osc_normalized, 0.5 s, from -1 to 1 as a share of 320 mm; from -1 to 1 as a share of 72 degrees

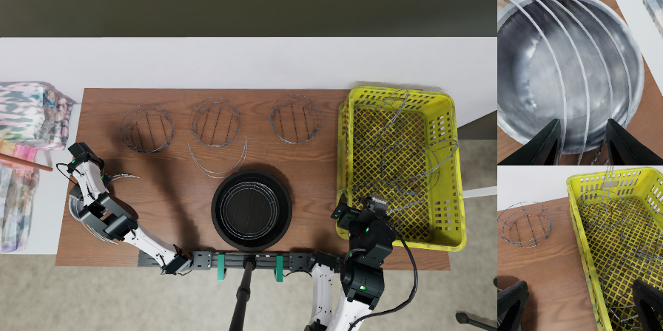R 214 -316 340, 79 -24 -57, -29 -96 0, 90. L 278 638 72, -33 47 -82, 47 83 28, 39. Camera 149 -1 1102, 22 1 -98, 2 -100 -1

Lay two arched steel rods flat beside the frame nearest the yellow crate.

[0.000, 0.000, 0.000, 0.000, 0.000, 0.000, -0.99, -0.013, 0.014, -0.028, 0.003, 0.000, -0.003, 0.11]
